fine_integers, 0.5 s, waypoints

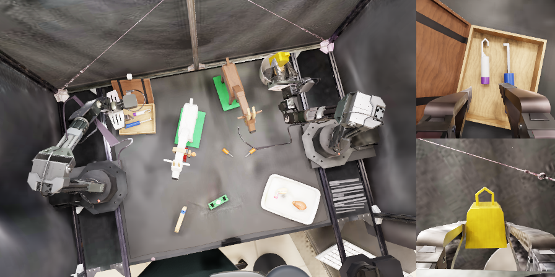R 323 -306 196, 100 -2 7, 1 -87 -49, 50. L 272 309 60, 3 -34 -94, -100 -7 0, 34. Camera -89 61 1346, 15 -4 -99, -19 -98 1
32325,-30624,19588,-18637,5107,-20064,4963,27225,30852,6033,21094,-19682,3728,3400

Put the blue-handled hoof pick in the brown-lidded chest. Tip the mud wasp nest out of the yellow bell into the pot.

32357,-30636,19585,-18618,5148,-20040,3990,27428,30464,5464,21100,-19624,3814,3560
